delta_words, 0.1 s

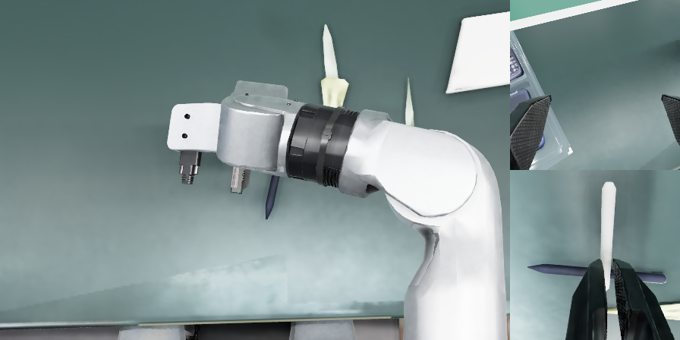R 17 666 113, 1 100 -1, 11 1 99, 6. L -285 527 12, 29 59 76, 94 -2 -35, 82. Camera 707, 3 99 14, 100 -3 0

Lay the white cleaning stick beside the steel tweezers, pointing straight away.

R right 2 away 1 ccw 1 close 6 L right 0 tipaway 0
